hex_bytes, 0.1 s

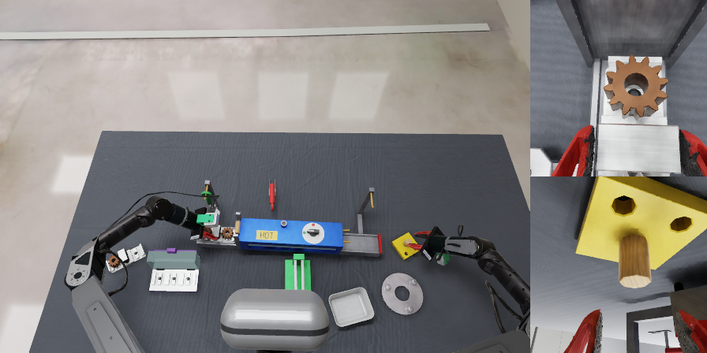R 485 1183 387, -44 82 37, -63 1 -77, 42. L -201 1146 415, 63 78 -4, -7 1 -100, 44. Camera 1261, -2 88 48, 100 2 0

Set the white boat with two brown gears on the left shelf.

8008008008008008008758077FB7FE800800800FFF
